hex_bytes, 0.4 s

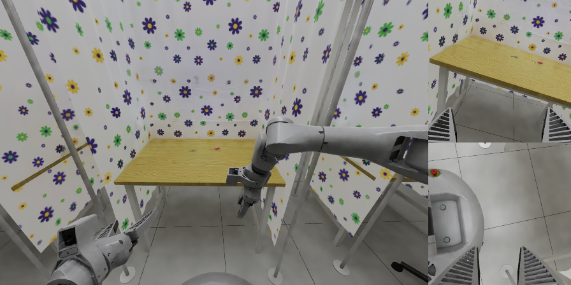R 113 534 466, -16 97 17, 18 -14 97, 55. L -240 425 334, 0 38 92, 95 -28 12, 119. Base. Camera 594, 0 44 90, 100 -1 0

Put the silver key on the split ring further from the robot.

9818A785D8FA7236439B280080080080080080001C800800804
